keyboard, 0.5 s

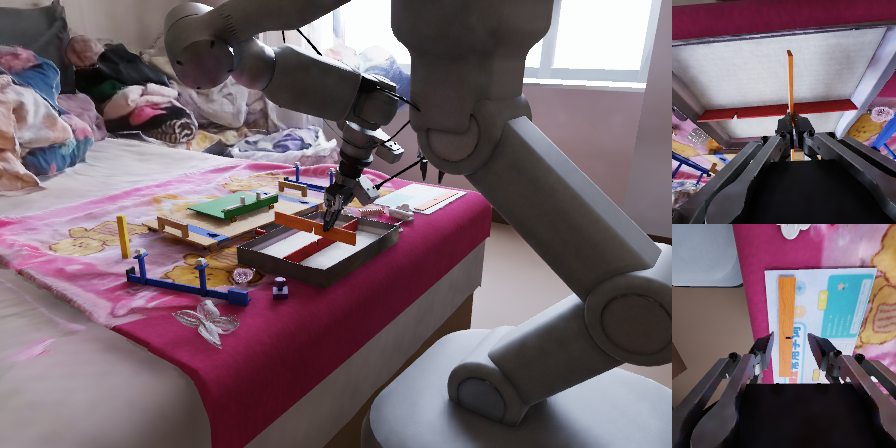R 275 388 1493, -3 100 0, -80 -2 60, 49. L -21 394 1097, -33 92 22, -56 0 -83, 3. Camera 466, 0 33 94, 100 0 0

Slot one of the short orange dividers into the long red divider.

R> d7 f1 w1 e1 l1 L> x3
